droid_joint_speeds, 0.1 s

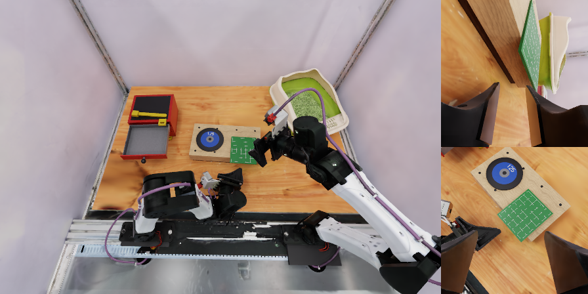R joints 34 55 55 -27 -10 -5, 246 -105 260, 63 64 -45, 71 -70 0, 87. L joints -76 115 36 50 -69 -100, 231 -36 50, 98 -9 -19, 16 -33 93, 35. Camera -115 11 854, 50 2 -86, 2 -100 -2

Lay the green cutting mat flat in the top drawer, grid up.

[0.00, 0.00, 0.00, 0.00, 0.00, 0.00, 0.00, 0.25, 0.24, 0.20, 0.39, 0.25, 0.26, 0.58]
